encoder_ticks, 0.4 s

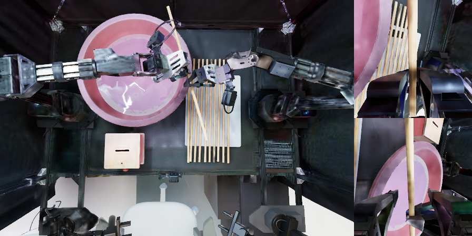R joints -21 -17 26 40 45 -146, 51 -61 255, -21 73 -65, -17 63 76, 50. L joints 10 3 4 6 38 -99, 98 -48 253, 18 -68 -71, 19 -69 70, 5. Camera -123 -1 862, 9 -2 -100, 0 -100 2
1803,1851,2347,2508,2555,381,50,2160,2087,2088,2121,2484,917,5

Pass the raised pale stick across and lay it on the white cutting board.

1806,1849,2346,2503,2551,383,8,2160,2087,2088,2121,2484,917,0
